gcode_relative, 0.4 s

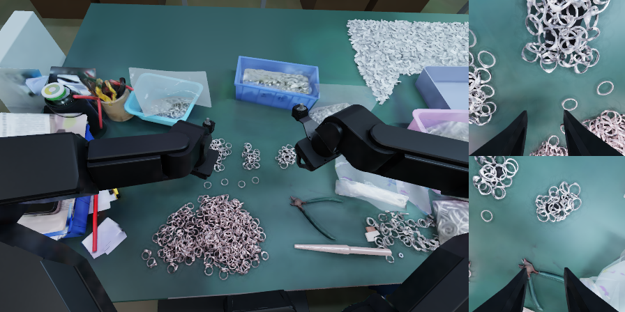R 487 -181 113, 10 4 -99, 41 -91 1, 38. L 504 94 45, 0 1 -100, -40 -91 -1, 37. Base. Camera 264 47 583, 46 -9 -88, -9 -99 6

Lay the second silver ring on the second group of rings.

T2 G91 G1 X-9.4 Y-11.3 Z-10.9 A-0.1 B0.3 C-0.2 S37.4
